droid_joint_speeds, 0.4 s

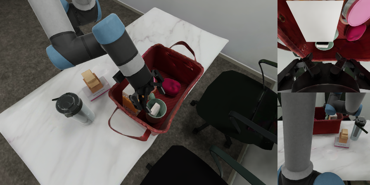R joints -201 -69 110 -166 -74 159, 695 -49 175, 61 5 -79, -9 100 0, 85. Camera 770 -222 603, -31 33 -89, 74 67 -1

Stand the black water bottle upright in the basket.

[-0.17, -0.26, -0.22, 0.72, 0.23, -0.83, 0.00]
